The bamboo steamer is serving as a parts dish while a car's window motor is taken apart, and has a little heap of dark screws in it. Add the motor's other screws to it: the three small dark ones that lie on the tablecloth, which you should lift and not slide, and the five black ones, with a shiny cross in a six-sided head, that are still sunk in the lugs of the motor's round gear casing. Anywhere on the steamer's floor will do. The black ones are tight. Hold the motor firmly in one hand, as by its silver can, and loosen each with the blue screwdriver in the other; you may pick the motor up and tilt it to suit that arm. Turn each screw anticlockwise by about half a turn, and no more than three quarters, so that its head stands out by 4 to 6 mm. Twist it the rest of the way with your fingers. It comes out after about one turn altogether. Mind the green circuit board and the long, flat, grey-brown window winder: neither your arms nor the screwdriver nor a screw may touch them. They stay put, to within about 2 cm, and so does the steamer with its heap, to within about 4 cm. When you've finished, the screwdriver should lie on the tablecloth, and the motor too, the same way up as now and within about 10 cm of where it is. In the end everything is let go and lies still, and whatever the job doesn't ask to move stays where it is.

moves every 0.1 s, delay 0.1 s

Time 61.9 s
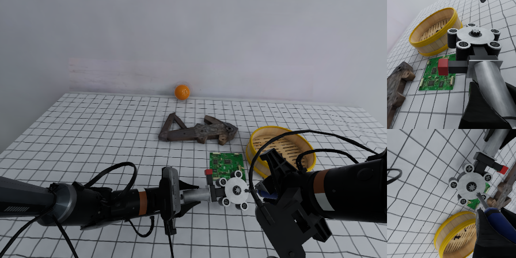C543 R537580293481586548446450568020 L510608306585541534513546412029

hold
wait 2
R509507507495520510490
R518513514490539520490
R524517517486554529490
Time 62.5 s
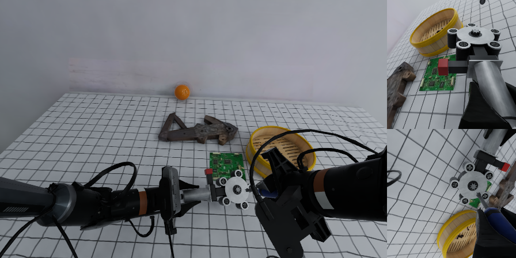C543 R540582295484587547462450578020 L510608306585541534513546412029

R525516517486559533490
R514513513487561534490
R504511509488561533490
R498508506489562533490
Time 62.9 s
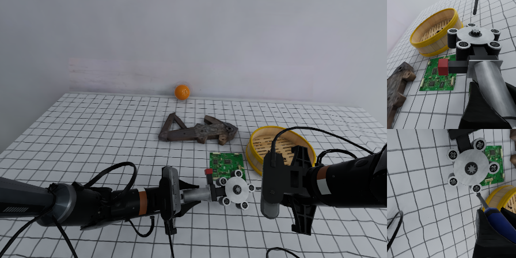C543 R547588299486588545536462585020 L510607306585540534513546412029

R497507505488563533490
R498506504489562533490
R498504503489561532490
R498502502490561532490
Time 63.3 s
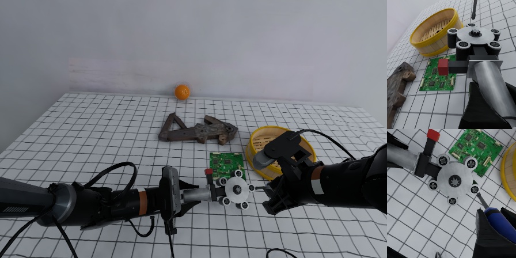C543 R547589300487589544592495538020 L510607306585540534513546412029

R498501501490561532490
R498501501490561532490
R499502501490560532490
R499502501490560532490
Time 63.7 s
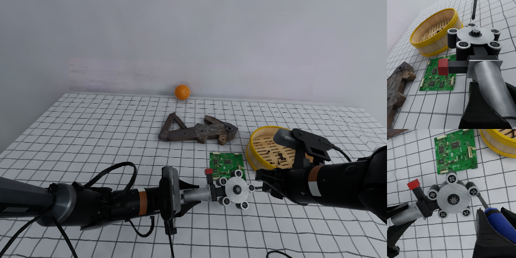C543 R547589300487589544590529468020 L510607306585540534513546412029

R498501501490560532490
R499502501493540521490
R500501501497520510490
R501500500499506502490
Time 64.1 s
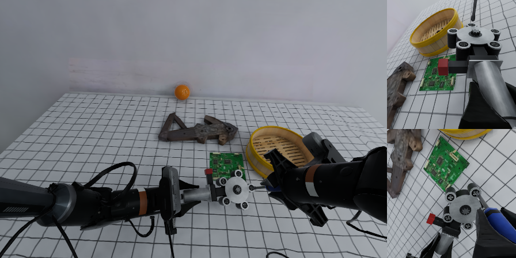C543 R546589301486588545552545427020 L510608306585541534513546412029

hold
hold
hold
hold
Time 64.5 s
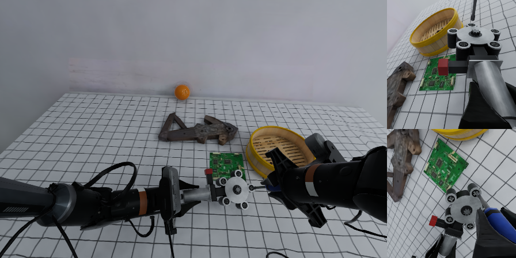C543 R546589301486588545551545426020 L510608306585541534513546412029

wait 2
R499502501500499501490
R498504502500498501490
R497504502
R497504501
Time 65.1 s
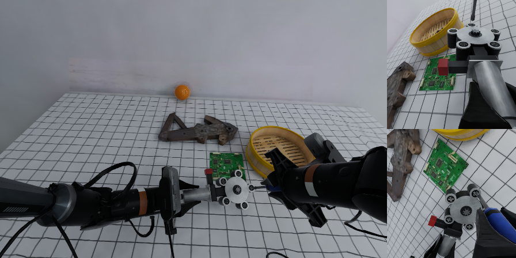C543 R546589301486588545553545428020 L510608306585541534513546412029

R498503500
R499503500
R499503500
R499503500
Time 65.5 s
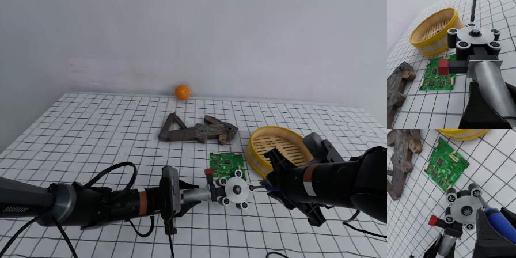C543 R546590301486588545553545428020 L510608306585541534513546412029

R499503500
R499502500
R499502501
R499502501
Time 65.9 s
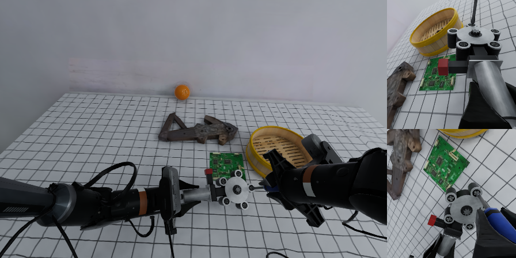C543 R546590301485588544552545428020 L510608306585541534513546412029

R499503502
R500503501
R500502501
hold
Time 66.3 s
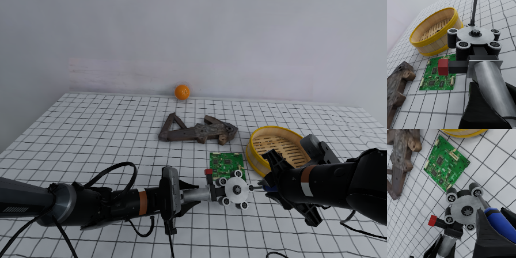C543 R545591301485588544552545428020 L510608306585541534513546412029

hold
hold
R500502501501495497490
R500504502502490494490
R500504502501496498490
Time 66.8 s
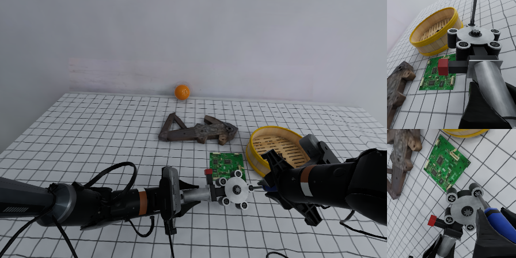C543 R545592302485588544557545431020 L510608306585541534513546412029

R500503502499505503490
R500502501498507504490
R500501500499505503490
hold
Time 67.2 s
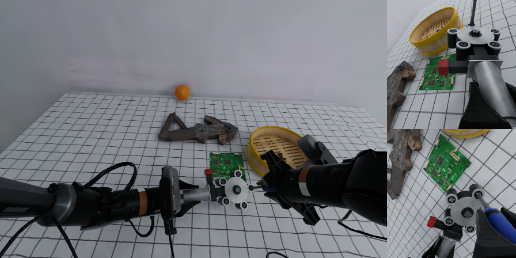C543 R545592302484588544553545429020 L510608306585541534513546412029

hold
hold
R500501500501492496490
R500501501503483492490
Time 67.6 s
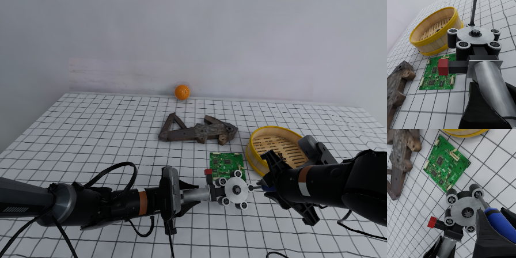C543 R545592302484588544554545429020 L510608306585541534513546412029

R500500501505472486490
R500499500507465482490
R500499500508460479490
R500499499509458478490
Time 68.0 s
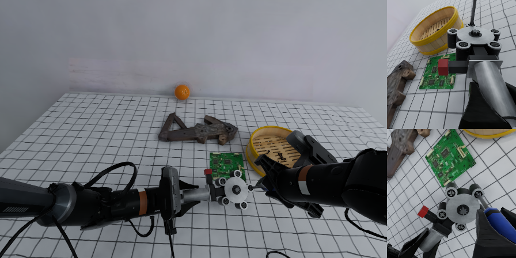C543 R545593303484588544581537455020 L510608306584541534513545412029

R500499499509457478490
R500499499509457478490
R500498499509457478490
R500498498509457478490
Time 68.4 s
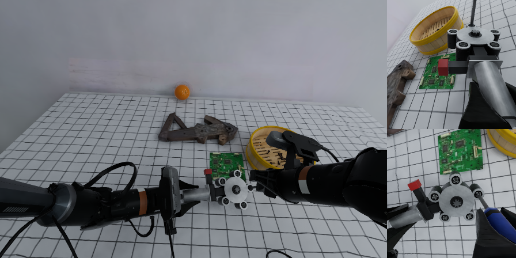C543 R545593303485588544599517500020 L509608306584541534514545412029

R501498498509456478490
R501498497509456478490
R501498497508457478490
R500498497508458479490
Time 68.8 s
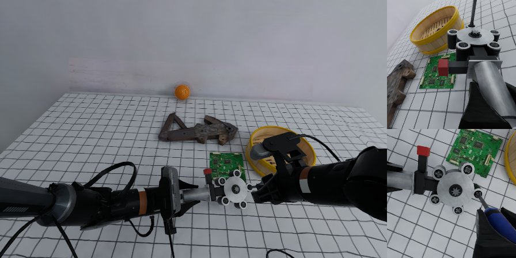C543 R545593303485588545588491548020 L509608306584541534514545412029

R501497497508459480490
R501497497508459479490
R500497497508459479490
R500497497507459479490
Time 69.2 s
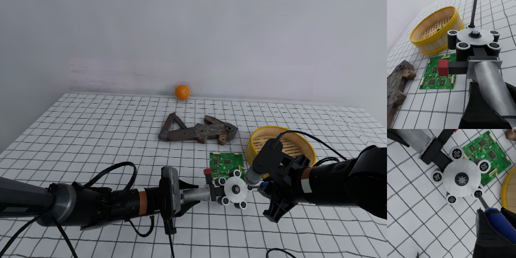C543 R545593302484588545552468579020 L510608306584541534514546412029

R500497498507459479490
R500497498507459479490
R500498498507460480490
R500498498507460479490
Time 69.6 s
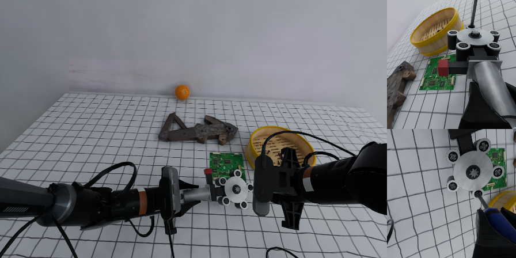C543 R545592302484588545502455589020 L510608306585541534513546412029

R499498498508459479490
R499498498508459479490
R500498499508458478490
R500498499508458478490
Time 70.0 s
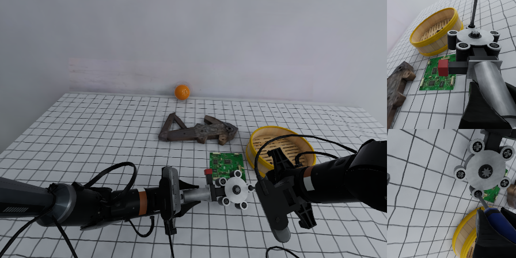C543 R545592302483588545454453575020 L510608306585541534513546412029

R500498499508458478490
R500498499508458478490
R500498498508458478490
R500498498508458478490
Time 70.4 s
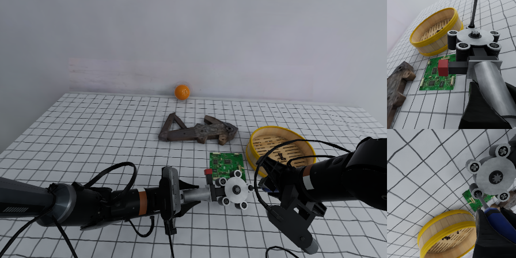C543 R545592302483588544416464540020 L510608306585541534513546412029

R500498498506472485490
R500498499503485491490
R501494497501495497490
R502491495
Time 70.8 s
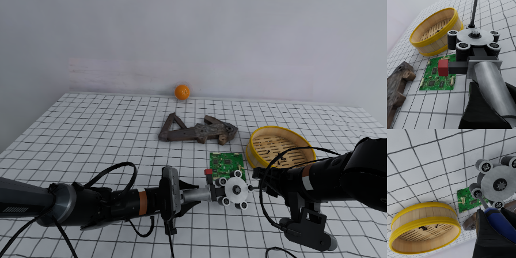C543 R545592302483588544405473517020 L510608306585541534513546412029

R502487493499501500490
R502483492499503501490
R502485493500503501490
R501489495
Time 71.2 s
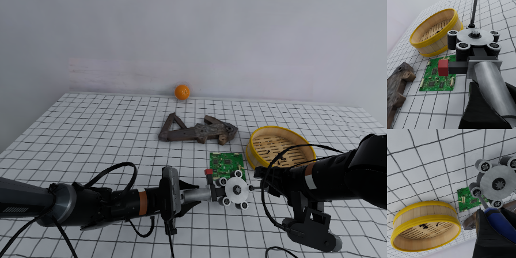C543 R546590300485589543405475518020 L510607306585540534513546412029

R500492497
R500492498
R501492498
R501493498
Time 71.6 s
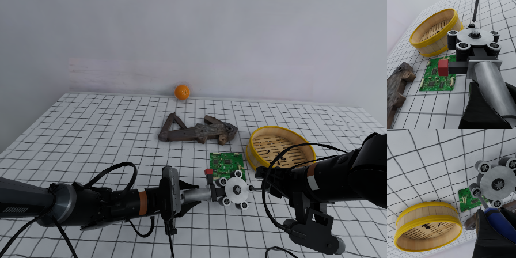C543 R546589300484589543405474519020 L510607306585540534513546412029

R501494499
R500497500
hold
hold
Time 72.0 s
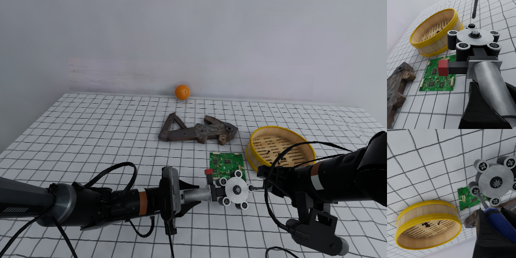C543 R546588299484588544405474519020 L510607306585540534513546412029

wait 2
R493498501496519511490
R485497502492539521490
R475495502489553528490
R469496502486558531490
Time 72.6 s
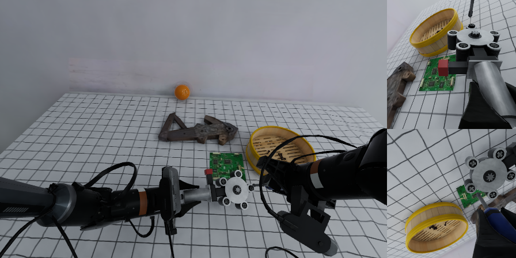C543 R543585301484587546423460549020 L510608306585541534513546412029

R467497502485559531490
R466497502485559531490
R469497501485559531490
R472498502485560532490
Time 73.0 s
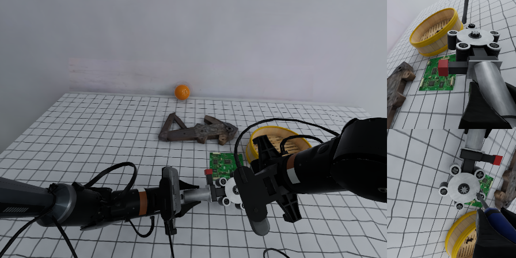C543 R533583302484587546487452587020 L510608306585541534513546412029

R480504503486560532490
R486509505486559533490
R491510506487559532490
R494511506487558531490
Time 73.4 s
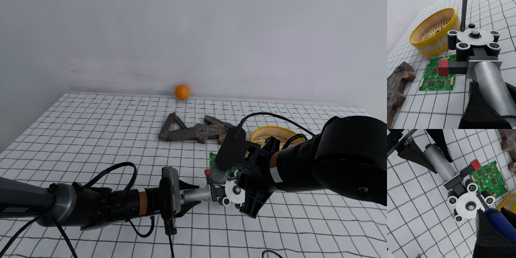C543 R528583302483588545560473575020 L510608306585541534513546412029

R496509504487559531490
R496508503487558531490
R496506502487558531490
R496506502487558530490
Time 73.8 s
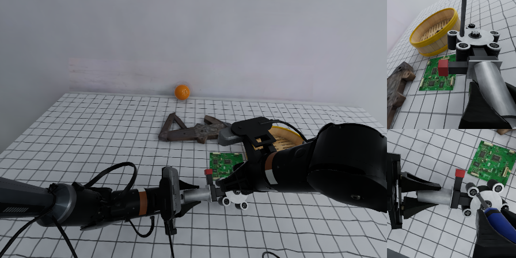C543 R528584303483588544598510518020 L510608306585541534513546412029

R497505502487558530490
R497506502487558530490
R497505502492538520490
R498505502496519509490
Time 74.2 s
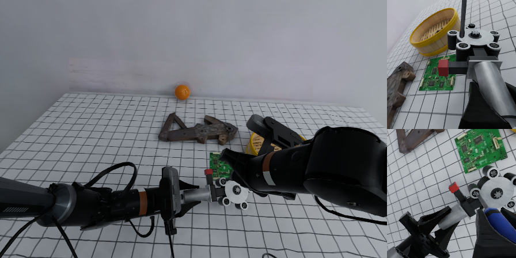C543 R528584303482588545581539455020 L510608306585541534513546412029

R498505502499505501490
R498505501
R499505501
R499505501
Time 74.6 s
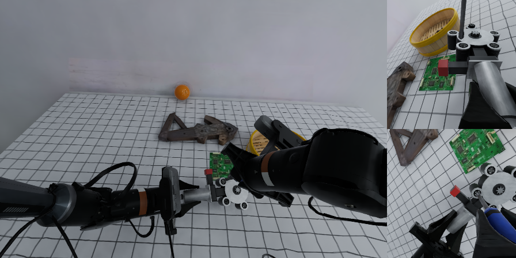C543 R528585303482588545577540451020 L510608306585541534513546412029

R499504501
R500503501
hold
hold
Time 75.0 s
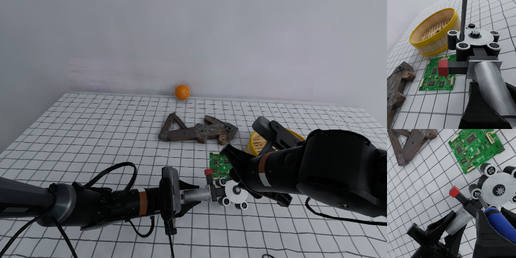C543 R528586303483588545578539452020 L510608306585541534513546412029

hold
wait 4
R499502500499499501490
R499505500
R499504499
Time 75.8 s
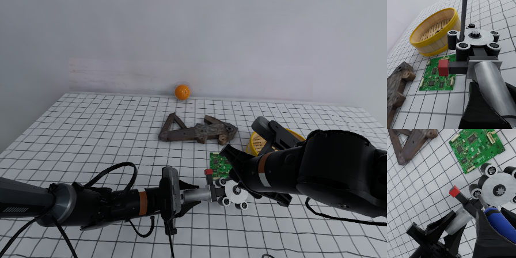C543 R527586303483588545579539453020 L510608306585541534513546412029

R500503499
hold
hold
hold
hold
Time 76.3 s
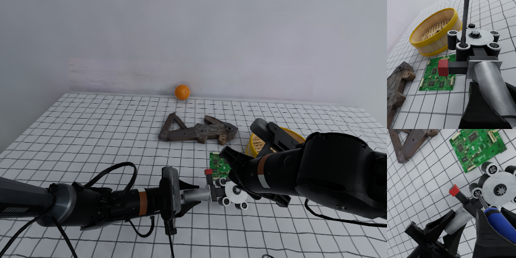C543 R527587303482588544579539453020 L510608306585541534513546412029

hold
R500501500
R500502501
R500502501
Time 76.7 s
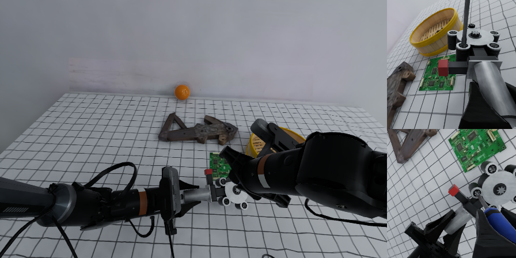C543 R527587303482588544579539453020 L510608306585541534513546412029

R499503502
R499503502
R499502501
hold
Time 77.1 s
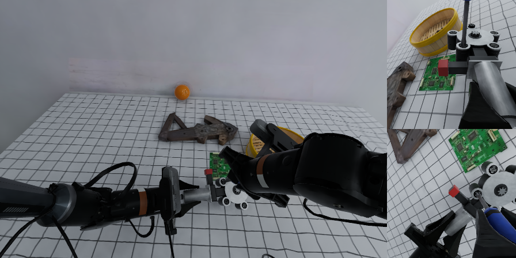C543 R527588304482588544579540453020 L510608306585541534513546412029

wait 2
R500502501501494497490
R500503501502489495490
R500502501501496498490
R499502501499505503490
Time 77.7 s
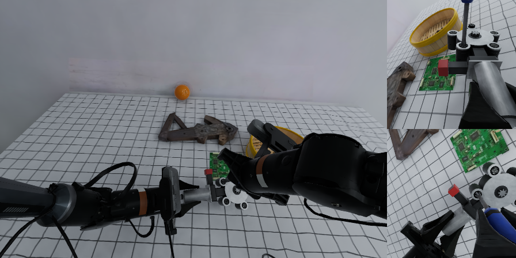C543 R527588304482588544583538459020 L510608306585541534513546412029

R500501501498507504490
R500501501499505502490
hold
hold
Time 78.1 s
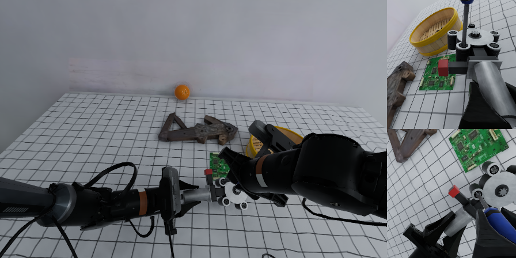C543 R527589304481588543579540453020 L510608306585541534513546412029

hold
hold
R500500501502492496490
R500501501504483491490
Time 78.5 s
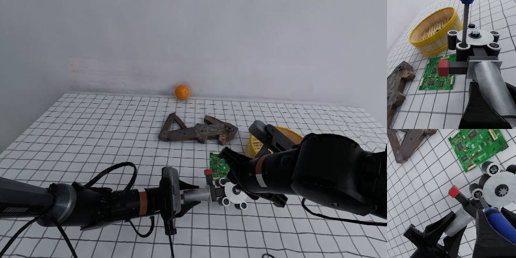C543 R527589304482588543579539453020 L510608306585541534513546412029

R500500501507471485490
R500500500508464482490
R500500500509460480490
R500500500510457479490
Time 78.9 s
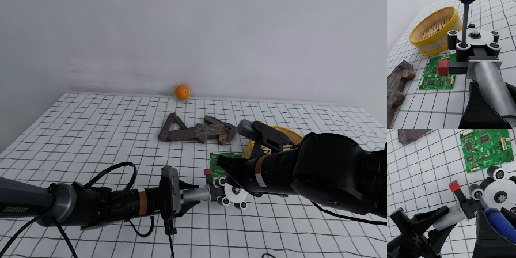C543 R527589305482588544596526487020 L510608306585541534514545412029

R501499499510456478490
R501499499510456478490
R501499498510456478490 L501498499
R501499498510456478490 L501498499
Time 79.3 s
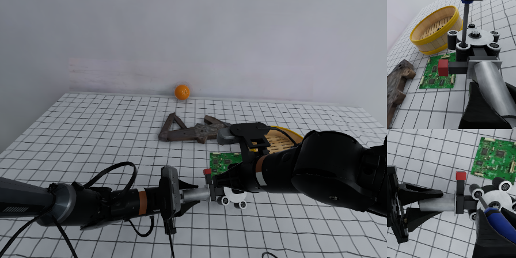C543 R526589305482588544593502536020 L509608306584542534514545412029

R501499497510456478490 L502498498
R501498497509456478490 L502498498
R502498497509457478490 L502498499
R501498498509458479490 L501498499
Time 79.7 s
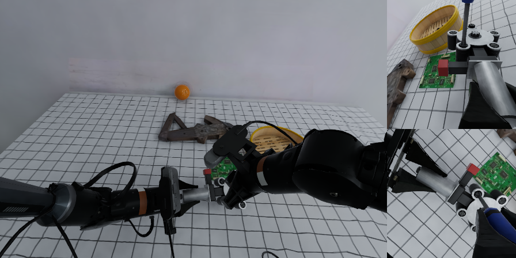C543 R526589304482588544562475575020 L509608306584542534513545412029

R501498498509458479490 L501498499
R501498498509459479490
R501499498508459479490
R501499498508459479490
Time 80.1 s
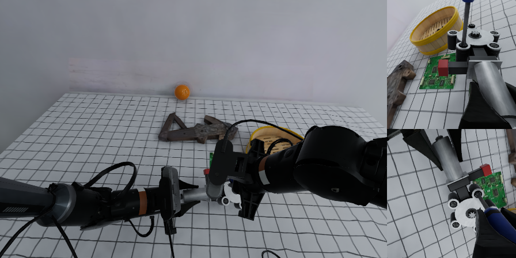C543 R526588304481588545513457589020 L510608306584541534513546412029

R501500498508458479490
R501500498508458479490
R501500498509458479490
R500500498509458479490
